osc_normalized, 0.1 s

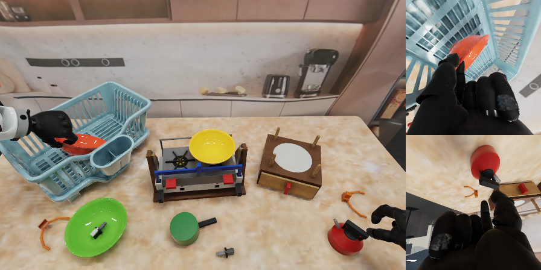R 325 -425 135, 45 46 -77, -70 71 2, 24, tips -4 -136 184, -6 -164 184, -10 -140 106, 3 -137 95, 18 -130 87. L 557 449 162, -14 6 -99, 86 -49 -15, 3, tips 4 147 174, 3 160 171, -15 141 92, 4 140 85, 17 139 82. Camera 92 -13 692, 70 2 -71, 2 -100 -1

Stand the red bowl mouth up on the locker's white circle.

[0.000, 0.000, 0.000, 0.000, 0.000, 0.000, 0.37, 0.000, 0.000, 0.000, 0.000, 0.000, 0.000, 0.000, 0.000, 0.000, 0.000, 0.000, 0.000, 0.000, 0.000, 0.000, 0.005, -0.007, 0.021, -0.007, -0.007, -0.002, 1.00, 0.000, 0.000, 0.000, 0.000, 0.000, 0.000, 0.000, 0.000, 0.000, 0.000, 0.000, 0.000, 0.000, 0.000, 0.000]
